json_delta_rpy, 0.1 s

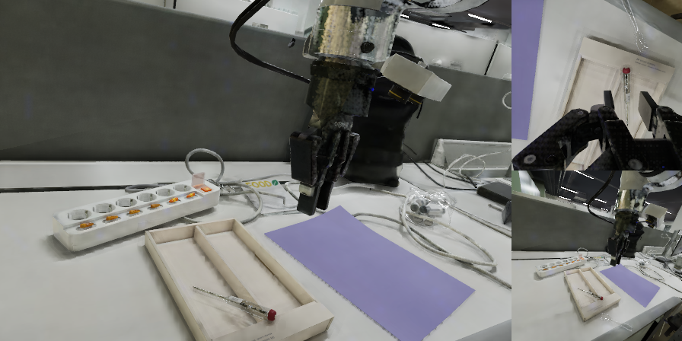R 368 66 196, -9 4 -100, -41 91 7, 31. Camera 70 338 371, 80 -48 -35, -45 -88 18

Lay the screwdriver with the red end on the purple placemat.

{"arm": {"position": {"x": -1.4, "y": 3.0, "z": -7.3}, "rotation": {"roll": -0.1, "pitch": -0.2, "yaw": 0.6}, "grip": 0.36}}
